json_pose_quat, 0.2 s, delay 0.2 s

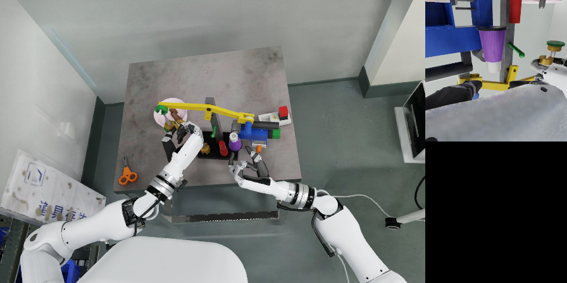R 477 -54 152, 88 47 5, -47 88 1, 34, tips -39 123 190, -45 174 208, -50 121 152, -70 125 143, -91 130 136. L 539 114 178, 93 34 -17, 35 -94 1, 30, tips 21 96 202, 22 161 214, 33 118 159, 55 122 155, 77 127 151. Camera 123 -129 908, 44 18 -88, 9 -98 -15
{"right": {"position": [0.477, -0.054, 0.152], "rotation": [0.703, -0.164, 0.669, 0.177], "gripper": 0.034, "thumb": [-0.039, 0.123, 0.190], "index": [-0.045, 0.174, 0.208], "middle": [-0.050, 0.121, 0.152], "ring": [-0.070, 0.125, 0.143], "little": [-0.091, 0.130, 0.136]}, "left": {"position": [0.539, 0.114, 0.178], "rotation": [0.111, -0.751, -0.137, -0.636], "gripper": 0.030, "thumb": [0.021, 0.096, 0.202], "index": [0.022, 0.161, 0.214], "middle": [0.033, 0.118, 0.159], "ring": [0.055, 0.122, 0.155], "little": [0.077, 0.127, 0.151]}}

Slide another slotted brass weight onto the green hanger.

{"right": {"gripper": 0.038}, "left": {"position": [0.543, 0.127, 0.209], "rotation": [0.138, -0.739, -0.183, -0.634], "gripper": 0.000}}
